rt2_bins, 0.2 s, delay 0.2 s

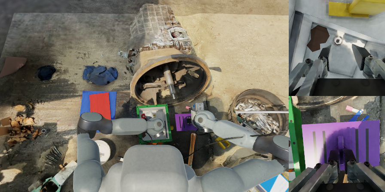R 399 -248 220, 26 5 -97, 7 -100 -4, 8. L 386 -20 97, 23 3 -97, 41 -91 7, 39. Camera 7 17 1583, 38 1 -93, 2 -100 -1

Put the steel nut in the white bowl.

0 128 128 128 128 128 128 255 129 128 125 126 127 130 154
